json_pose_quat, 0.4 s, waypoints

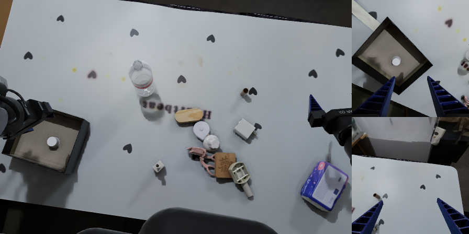R 439 -325 232, 79 21 -58, 25 -97 0, 103. L 266 391 166, 15 -3 -99, 63 -76 12, 64. Camera 179 21 1018, 18 3 -98, 16 -99 0
{"right": {"position": [0.439, -0.325, 0.232], "rotation": [0.059, -0.882, -0.111, -0.454], "gripper": 0.103}, "left": {"position": [0.266, 0.391, 0.166], "rotation": [0.042, 0.937, 0.341, 0.067], "gripper": 0.064}}

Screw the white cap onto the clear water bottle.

{"left": {"position": [0.230, 0.409, 0.103], "rotation": [0.001, 0.904, 0.427, -0.001], "gripper": 0.056}}
